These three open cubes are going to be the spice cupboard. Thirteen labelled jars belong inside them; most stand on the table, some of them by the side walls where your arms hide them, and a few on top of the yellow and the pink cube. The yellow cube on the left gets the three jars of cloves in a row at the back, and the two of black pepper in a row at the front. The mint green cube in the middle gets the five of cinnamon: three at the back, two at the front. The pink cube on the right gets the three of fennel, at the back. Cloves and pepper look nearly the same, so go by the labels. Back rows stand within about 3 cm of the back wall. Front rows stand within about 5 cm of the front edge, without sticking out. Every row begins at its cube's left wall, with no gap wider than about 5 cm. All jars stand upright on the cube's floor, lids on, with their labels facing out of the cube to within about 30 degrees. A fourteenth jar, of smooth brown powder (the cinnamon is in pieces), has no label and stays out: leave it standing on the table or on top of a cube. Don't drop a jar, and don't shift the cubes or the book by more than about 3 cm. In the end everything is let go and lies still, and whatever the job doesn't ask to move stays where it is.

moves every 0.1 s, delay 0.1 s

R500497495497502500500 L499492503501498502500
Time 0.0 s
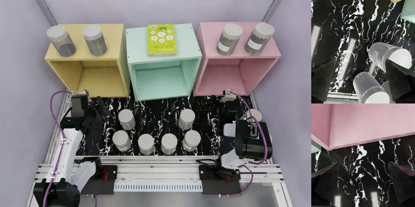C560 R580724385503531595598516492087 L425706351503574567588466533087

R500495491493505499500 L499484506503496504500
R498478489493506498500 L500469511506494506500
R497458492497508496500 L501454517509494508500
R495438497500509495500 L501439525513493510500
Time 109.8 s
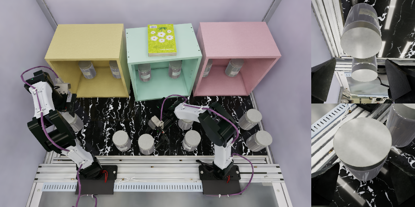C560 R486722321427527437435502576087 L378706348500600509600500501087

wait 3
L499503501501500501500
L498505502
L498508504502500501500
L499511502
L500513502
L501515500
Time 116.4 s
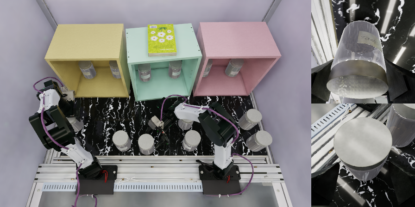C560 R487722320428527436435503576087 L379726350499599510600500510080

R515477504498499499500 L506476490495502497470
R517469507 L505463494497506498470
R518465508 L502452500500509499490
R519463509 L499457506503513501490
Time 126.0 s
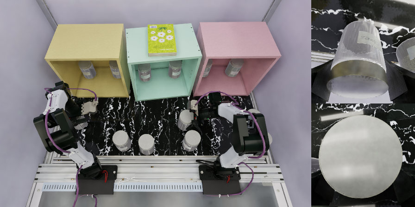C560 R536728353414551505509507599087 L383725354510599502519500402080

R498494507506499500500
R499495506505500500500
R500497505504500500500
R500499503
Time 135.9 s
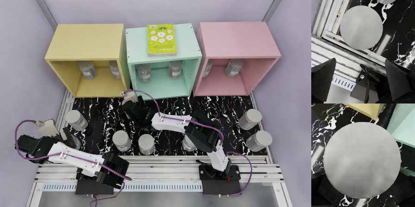C560 R460718367457551575587499550081 L386709310475581553590500543086

R497519502 L476522522502495505500
R497515502501500501490 L476516520503494506500
R497511502 L477512518503494506500
R497508502501500501490 L481511516503496505500
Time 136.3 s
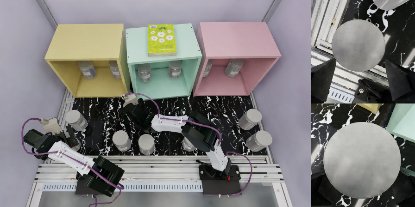C560 R460723367458552574587498550081 L383719317476581553591499542086

R497509502 L484510514502497505500
R497508502 L486505511502497504500
R497506502 L489504509502497504500
R498505501 L491503507502497503500
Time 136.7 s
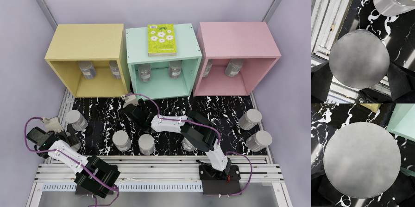C560 R460725367458552574587498550081 L381722319476581553590499543086

R498504501 L493505506501498502500
R498504501 L494506506
R498503501 L495507506500499501500
R498502501 L495506506
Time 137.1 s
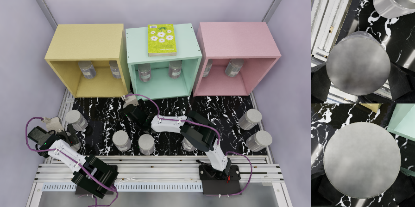C560 R460726367458552574587499550081 L382725320477582553591498542086

L494502505
L493499504501498503500
L492498503501498503500
L493498503501498503500
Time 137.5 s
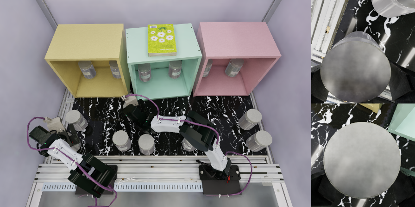C560 R460726367457551575587499550081 L382726320478582552591497542086

L493498503501498503500
L494498503501498503500
L496498502
L498499501
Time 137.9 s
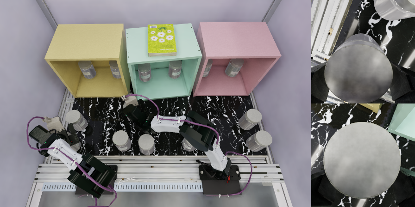C560 R460726367457551575587499550081 L381726321476582552590499543086

hold
hold
hold
hold
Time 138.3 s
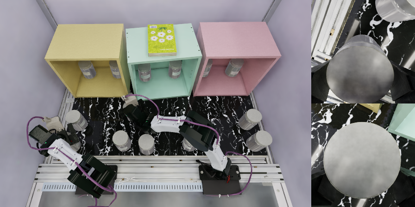C560 R460726367457551575587499550081 L380726321475581552590500544086

R501500500500500500514 L501500500500500500463
R501500500500500500507 L501500500500500500463
R500500500500500500507 L500500499500500500471
L500500500500500499470
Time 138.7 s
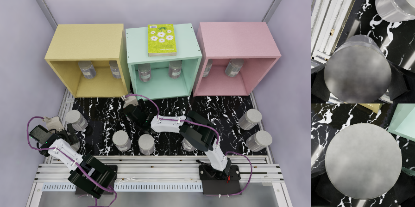C560 R460726367457551575587499550087 L380726321474581552590500544080

L500500500500500499470
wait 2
R507494493499500499500 L504492497499501498490
R513488485499501498500 L508483495498501496490
R519477475499501497500 L509473496498501496490
R524462468 L507464498499501497490
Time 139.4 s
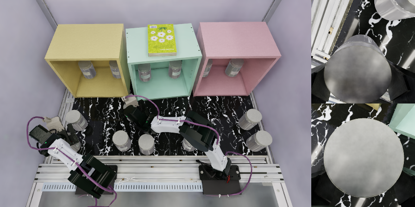C560 R462728364458554573586497551087 L382725320478584550590497544080

R523451471 L509458503501502500490
R524450476500503503500 L515457506501503501490
R533463483498505501500 L526458509501506501490
R542478486496507498500 L533459510500507501490
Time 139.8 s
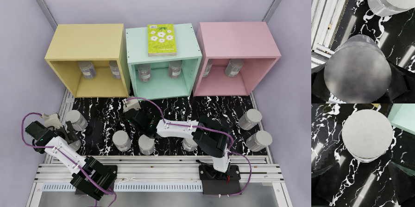C560 R465713356456551574585499552087 L386715321480584551592497540080

R543488489495507496500 L529465508500505500490
R547488491495507496500 L527466508500504501490
R550486494495508497500 L525467508501503501490
R556485496494509497500 L527465511501504502490
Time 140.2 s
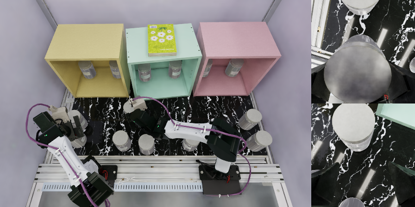C560 R476710352460555573587497550087 L396708325486585551595497530080

R545487498495508498500 L519470509502502503490
R546488500495508498500 L519470510503502503490
R548492497495508498500 L520471510503502503490
R556495495494509497500 L525466514504505503490
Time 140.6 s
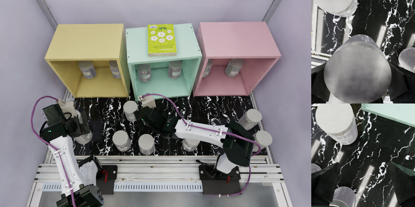C560 R487706351465558574590498544087 L404702328490585552597498522080

R546494496494507498500 L520469513505504503490
R544492495494507499500 L519470514505503502490
R545495493494507498500 L522472514504503502490
R553499490492508497500 L528469517503506502490
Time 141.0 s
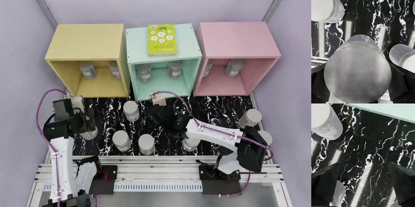C560 R499702351470559575592498538087 L413696331494584555599499512080

R544500491493507498500 L522472515504505502490
R544499491493507498500 L521472515505504501490
R545502489493507498500 L523473515505505501490
R553505487492507497500 L531470518505508502490
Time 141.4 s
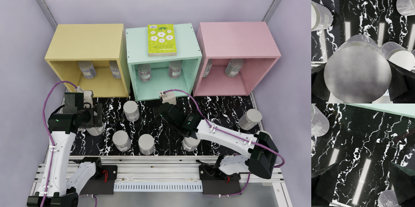C560 R509700351475561575594498533087 L421692335500584554600499502080

R544504489493506498500 L526472516506507501490
R542502488493506499500 L525474517506506500490
R542504487492506499500 L525476516505506500490
R549507486491507498500 L533471519506509500490
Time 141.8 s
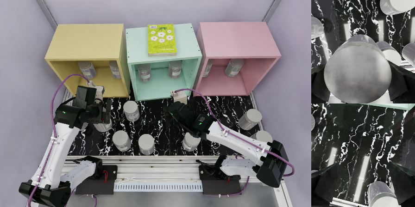C560 R522699349481564574596498526087 L432688339507585553599499489080

R542506487492506498500 L528473517507508500490
R540505486493504498500 L528475517507507499490
R541507485492503497500 L529477517506508500490
R548509484491504497500 L537474521507510499490
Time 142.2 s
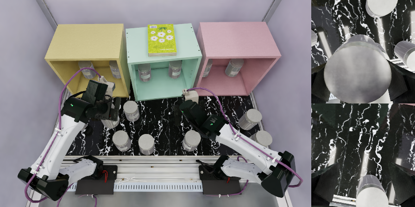C560 R533698348486566574598500519087 L442684343513584552597499477080

R539507486492503497500 L531476519506508499490
R537507484492502497500 L531479519507508498490
R536508484491501497500 L533478520507509498490
R544509483491502497500 L542476523508512497490
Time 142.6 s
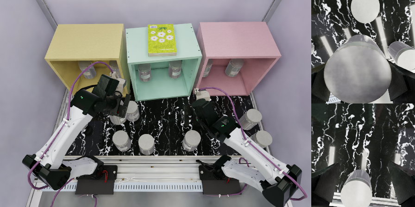C560 R544697346490569572599500513087 L452682346518585549594500466080

R536508485492501498500 L536478521508511497490
R533508483492500499500 L536481522508512496490
R532509484492499499500 L537482522508513496490
R539509484491500499500 L546482525508516495490
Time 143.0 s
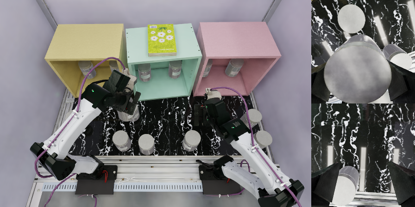C560 R556697345495571571600500507087 L461681350523585547590500456080

R531508485493499499500 L540482522509514495490
R529507485493498500500 L539486522509514495490
R530506486493498501500 L538488522509515494490
R537506487493500501500 L543489526509517494490
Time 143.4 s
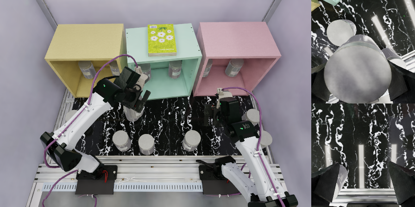C560 R567697344500572569600500501087 L470683354529585544584499446080

R542505487494502501500 L544493528509518494490
R538502488495501501500 L540496527509518494490
R536500490496500502500 L536496525510517493490
R524499492497498502500 L528490521510514493490
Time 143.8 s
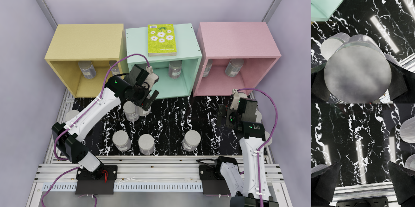C560 R585698341509575565599499488087 L481688360536585539575499434080

R524496495498498502500 L525496522510515493490
R527494496498500502500 L522506524509516494490
R535492497499502502500 L521516526509518494490
R529492498500502502500 L518517522507516496490
